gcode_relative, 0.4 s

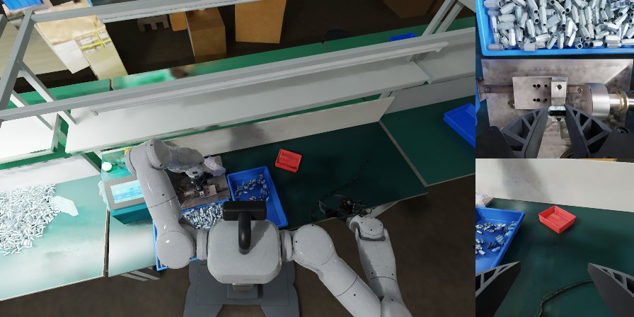R 262 -407 221, 76 33 -56, 39 -92 -1, 80. L 373 226 132, -1 0 -100, -26 96 1, 26. Camera -166 8 1314, 52 2 -85, 1 -100 -1

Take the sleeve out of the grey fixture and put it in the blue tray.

T2 G91 G1 X1.1 Y-9.7 Z-1.6 A0.1 B-0.4 C-1.0 S0.0
